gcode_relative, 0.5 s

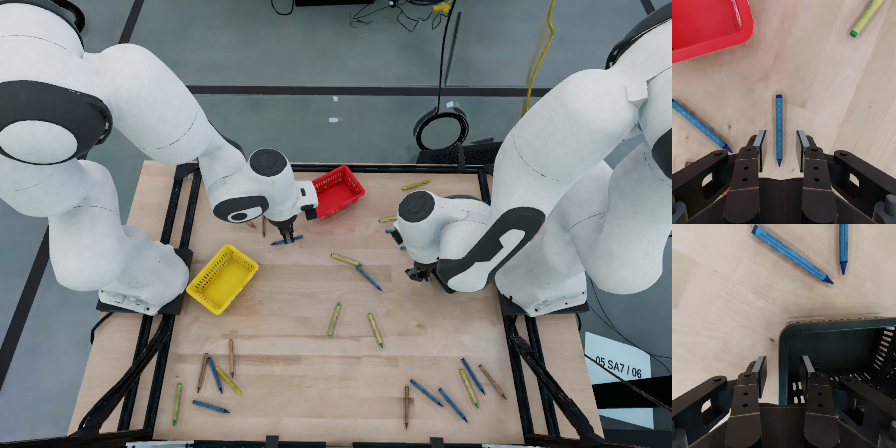R 17 -237 57, -6 -30 -95, 52 -82 22, 31. L 125 143 59, 0 0 -100, -96 -27 0, 28. Camera -312 4 1016, 44 1 -90, 1 -100 -1

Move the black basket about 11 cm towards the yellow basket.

T1 G91 G1 X-0.3 Y0.2 Z1.1 A0.1 B0.0 C0.0 S0.1
T2 G91 G1 X0.6 Y0.2 Z-7.5 A0.1 B0.0 C-0.1 S27.8
